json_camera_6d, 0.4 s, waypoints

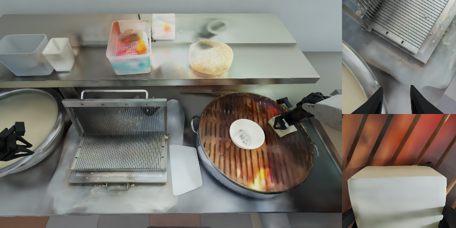R 559 52 848, -5 46 89, 94 -28 19, 82. L -537 134 639, 36 34 87, 52 70 -49, 33. Base. Camera 849, 0 -57 -82
{"right": {"position": [0.559, 0.052, 0.848], "rotation": [-0.336, -0.845, 0.416, 0.941, -0.280, 0.192], "gripper": 0.082}, "left": {"position": [-0.537, 0.134, 0.639], "rotation": [0.775, -0.628, -0.073, 0.521, 0.701, -0.487], "gripper": 0.033}, "base": [0.000, 0.000, 0.000]}

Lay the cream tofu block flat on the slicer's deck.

{"right": {"position": [0.554, 0.056, 0.837], "rotation": [-0.347, -0.832, 0.432, 0.937, -0.285, 0.204], "gripper": 0.080}, "left": {"position": [-0.537, 0.134, 0.639], "rotation": [0.775, -0.627, -0.075, 0.520, 0.702, -0.487], "gripper": 0.033}, "base": [0.000, 0.000, 0.000]}
